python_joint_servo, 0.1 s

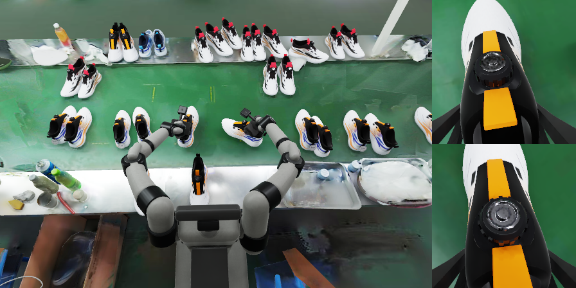R joints -58 36 -61 -62 37 33 -37, 576 -239 86, 32 30 -90, 74 -67 4, 61. L joints -62 27 -73 -64 89 25 11, 599 114 102, 57 -23 -79, -30 -95 6, 63. Camera -179 -4 1315, 48 -3 -88, -5 -100 1
right.servo_j([-1.019, 0.625, -1.072, -1.078, 0.638, 0.571, -0.643])
right.gripper.move(0.061)
left.servo_j([-1.087, 0.469, -1.281, -1.114, 1.552, 0.443, 0.194])
left.gripper.move(0.063)

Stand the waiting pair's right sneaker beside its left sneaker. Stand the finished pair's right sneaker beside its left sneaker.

right.servo_j([-1.055, 0.682, -1.113, -1.140, 0.611, 0.512, -0.711])
right.gripper.move(0.020)
left.servo_j([-1.139, 0.575, -1.313, -1.235, 1.601, 0.446, 0.227])
left.gripper.move(0.022)
